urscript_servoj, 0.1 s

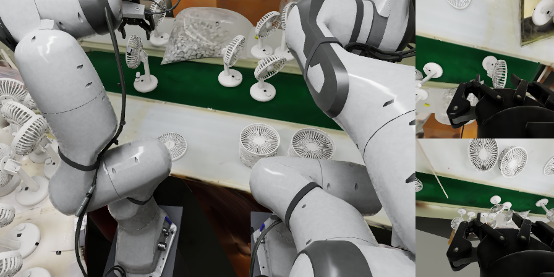R joints -3 -62 -7 -161 -2 127 -9, 352 -262 393, 48 1 -88, -1 100 1, 89. L joints 29 16 -21 -102 11 120 1, 633 336 266, 5 8 -100, -2 100 8, 89. Camera -271 -42 843, 60 9 -79, 9 -100 -5
servoj([-0.0583, -1.0883, -0.1226, -2.8059, -0.0350, 2.2220, -0.1519]) # right
rq_move(0) # right
servoj([0.5064, 0.2804, -0.3636, -1.7754, 0.1921, 2.0910, 0.0244]) # left
rq_move(0) # left

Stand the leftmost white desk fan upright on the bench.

servoj([0.4884, 0.3951, -0.3548, -1.6137, 0.2412, 2.0078, 0.0983]) # left
